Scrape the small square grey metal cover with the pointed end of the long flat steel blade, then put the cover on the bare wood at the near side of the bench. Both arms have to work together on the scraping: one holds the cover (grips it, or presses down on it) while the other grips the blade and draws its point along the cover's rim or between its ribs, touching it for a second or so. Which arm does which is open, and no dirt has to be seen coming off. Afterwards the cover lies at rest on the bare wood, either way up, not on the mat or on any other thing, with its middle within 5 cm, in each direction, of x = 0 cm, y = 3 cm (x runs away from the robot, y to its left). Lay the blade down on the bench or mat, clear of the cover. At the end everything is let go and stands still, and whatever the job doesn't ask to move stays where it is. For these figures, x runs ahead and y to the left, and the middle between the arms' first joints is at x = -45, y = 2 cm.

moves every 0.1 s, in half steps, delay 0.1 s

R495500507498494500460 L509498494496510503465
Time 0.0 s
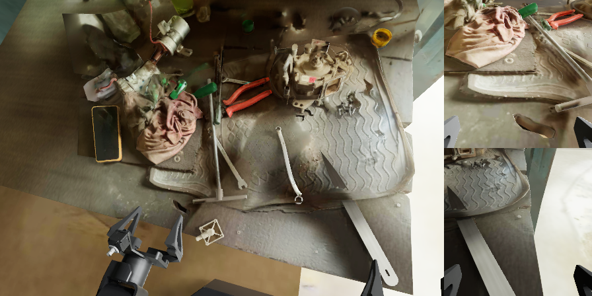C567 R557630240522539590597498477099e542625121 L440630264518537591598499481099e406625148

R488504513494486501460 L516500487491520506465
R486500523492478500465 L523490483488532511478
R486500533489472496485 L530486479485540515500
R481504539487468497500 L539486480483548518500
R479510539485466499500 L543484483483550516500
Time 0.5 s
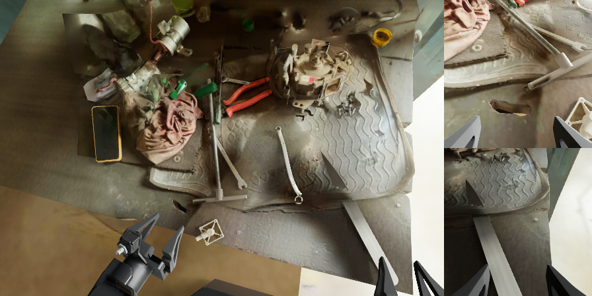C567 R553630245504545589600498497050e550624126 L449631258541553575587503451063e396622154

R481516537485466499500 L540492486485550517500
R483520536485466497500 L544502485483552518500
R486524531485470497500 L534514489481544518500
R490522529487474498500 L528520496483538516500
R492522520489478498500 L522522496484530511500
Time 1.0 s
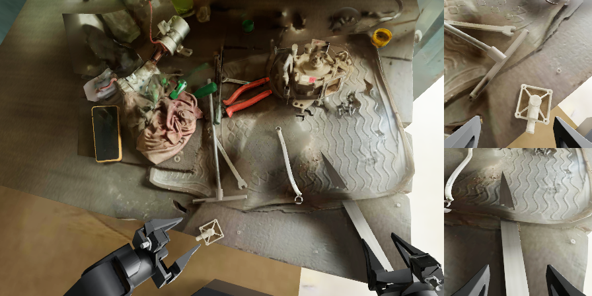C567 R547632254479554581597499525050e562619137 L461630253559568543556503417063e386616171

R495520515489484498500 L513522502488522511500
R498516509492490500500 L506518501491514508500
R499512506496492499500 L502514502493508506500
R500508502498494498500 L498508500495504503500
R502506500 L495506503
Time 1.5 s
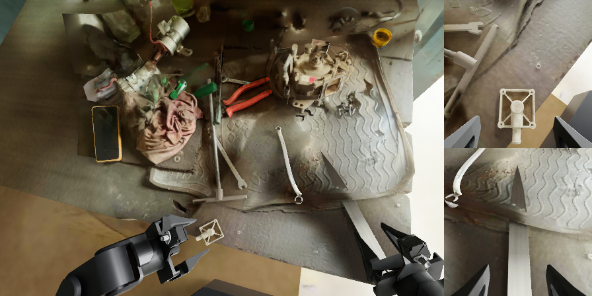C567 R546635256473558577594500534050e566617142 L464633252561573531545500411063e385613179

L495504503
L496504503
L496504501
L496502501
hold
